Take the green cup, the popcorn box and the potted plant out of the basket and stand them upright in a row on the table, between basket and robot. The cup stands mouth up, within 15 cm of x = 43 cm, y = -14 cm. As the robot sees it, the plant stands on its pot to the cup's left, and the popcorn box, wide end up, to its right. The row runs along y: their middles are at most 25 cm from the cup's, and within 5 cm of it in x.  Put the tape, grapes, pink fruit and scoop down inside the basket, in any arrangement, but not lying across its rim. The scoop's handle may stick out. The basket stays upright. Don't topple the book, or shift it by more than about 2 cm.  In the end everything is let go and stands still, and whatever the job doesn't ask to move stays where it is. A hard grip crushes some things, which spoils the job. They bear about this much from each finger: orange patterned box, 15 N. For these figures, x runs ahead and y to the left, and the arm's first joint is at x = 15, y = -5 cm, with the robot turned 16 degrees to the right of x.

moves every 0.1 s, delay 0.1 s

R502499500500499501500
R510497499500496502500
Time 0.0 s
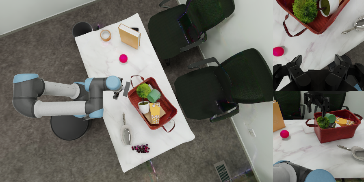C583 R468803288501600499473499404085

R521494498499492505500
R535492497499486509500
R549491495499480512500
R564493494500475516500
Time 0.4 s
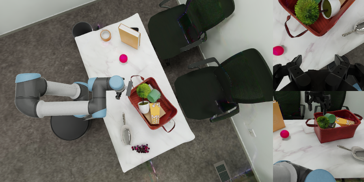C583 R474801287496600498481497402085

R576497492501471519500
R587505491502467521500
R595514490504465523500
R600525488506463524500
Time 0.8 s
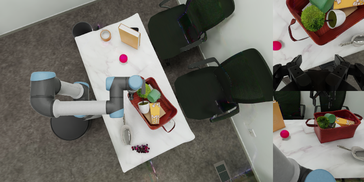C583 R493800285482598496506497400085

R601537488508462525500
R598547487510463525500
R592556487511465525500
R583561487512467524500
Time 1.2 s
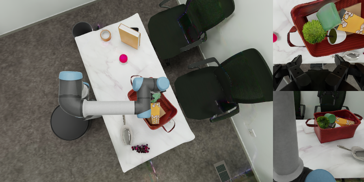C583 R517809282464593494536508407085

R572563487512471522500
R560560488511475519500
R547553490510480516500
R533541493507485512500
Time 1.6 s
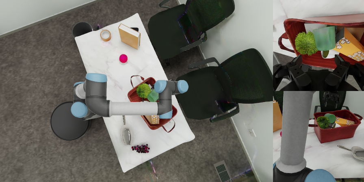C583 R534823280450586492554524420085

R520528495505490508500
R511517497503494505500
R505509498502497503500
R502505498
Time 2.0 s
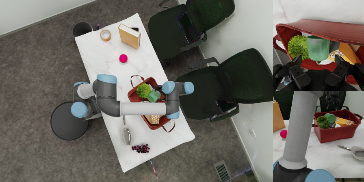C583 R539829279446584492559531425085

R500503498
R499503498
R499502499
hold
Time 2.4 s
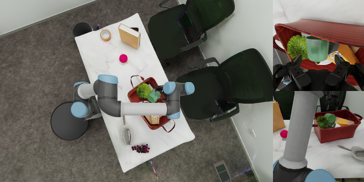C583 R539829278445583492559532426085

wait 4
R497505501
R494511501
R492515502499501500500
R490517502
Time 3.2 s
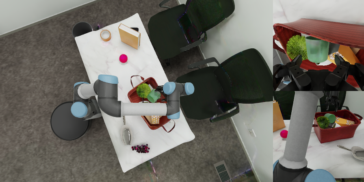C583 R538832278444583492559533426085

R491515503
R491516503
R491516503
R491517503
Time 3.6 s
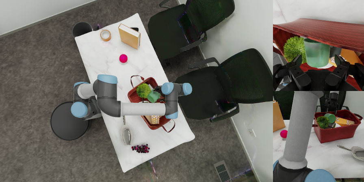C583 R536836278444582492558532425085

R491518503
R491519504
R491519504
R491518504
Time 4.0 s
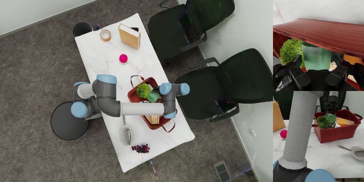C583 R534842279444582492558532425085

R492515503
R493513503
R495510503
R496507503
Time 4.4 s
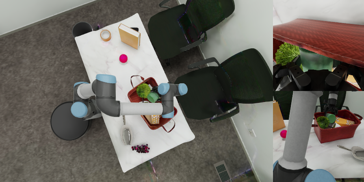C583 R532846279444582492558532425085

R498504503
R499501502
R500499502499499499460
R500498502499499499460
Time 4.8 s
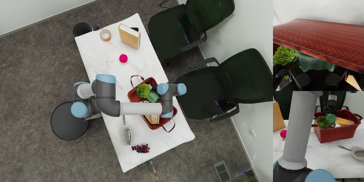C583 R531848279444582492558532425085

R500497502500499499460
R500497501
R501487496500500499460
R501476491500500499460
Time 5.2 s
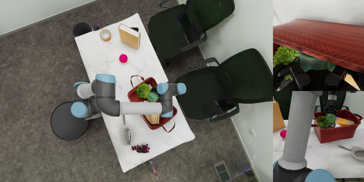C583 R531847280444583491559532425078

R502457482500500499460
R503440474
R498439479503494504490
R493443486505488508490
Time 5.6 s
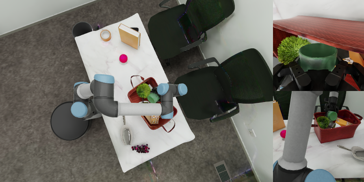C583 R531839277445583491559531425078

R487453495508482513490
R482460501509478515490
R478466506510475517490
R475470509510474518490
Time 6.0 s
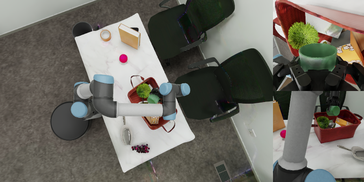C583 R528826275438578487566542437078

R473472511511473518490
R471473512511473519490
R470474512511473519490
R469474513511473519490
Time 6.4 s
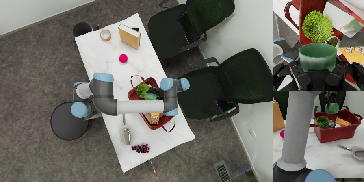C583 R521819278431569479570557457078

R468474513511473519490
R468473514511473519490
R467472514511473518490
R466471515511473518490
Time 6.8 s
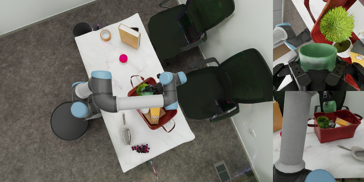C583 R513813281427560469567571479078

R465470515511473518490
R464470515511473518490
R463470516511473519490
R462470516511473519490
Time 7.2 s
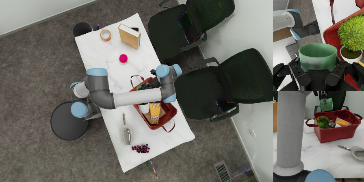C583 R505806285427553458558581501078

R461470516511473519490
R461470516511473519490
R460470517511473519490
R460470517511473518490
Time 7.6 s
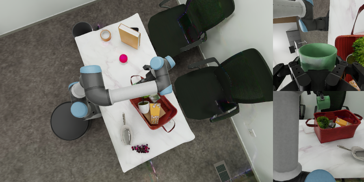C583 R497800289429547447545587518078

R460470517510474518490
R459469517510474518490
R459469517510473519490
R458469518511473519490
